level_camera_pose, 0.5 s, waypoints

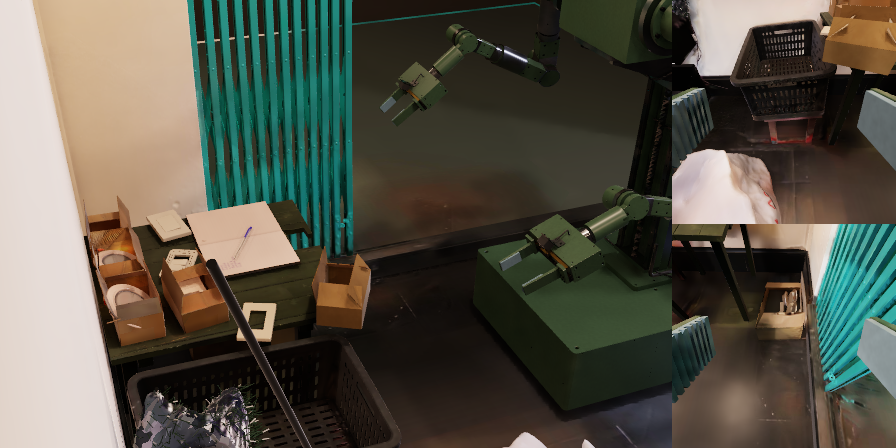R 152 1001 2242, -74 62 -26, -34 -1 94, 86. L 364 1004 1461, -87 37 -33, -34 3 94, 86. Base. Camera 1128, 0 52 86, 100 0 0
R538750811426562474466499594086 L591751615413537467466503594086 B500500500

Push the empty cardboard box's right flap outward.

B524506500
